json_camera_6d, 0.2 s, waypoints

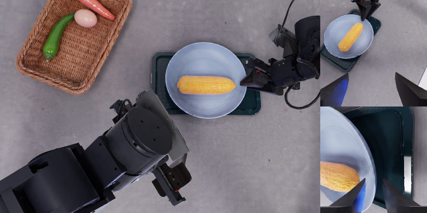R 209 -52 761, -56 19 81, 82 28 50, 23. L 17 56 525, 49 -13 86, 53 83 -18, 64. Camera 752, 1 -27 -96
{"right": {"position": [0.209, -0.052, 0.761], "rotation": [0.130, -0.941, 0.313, 0.818, 0.280, 0.502], "gripper": 0.023}, "left": {"position": [0.017, 0.056, 0.525], "rotation": [0.691, -0.543, -0.477, 0.529, 0.830, -0.179], "gripper": 0.064}}

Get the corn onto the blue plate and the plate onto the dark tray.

{"right": {"position": [0.234, -0.062, 0.722], "rotation": [0.129, -0.945, 0.301, 0.817, 0.273, 0.507], "gripper": 0.026}, "left": {"position": [0.017, 0.055, 0.525], "rotation": [0.692, -0.542, -0.477, 0.527, 0.830, -0.179], "gripper": 0.064}}
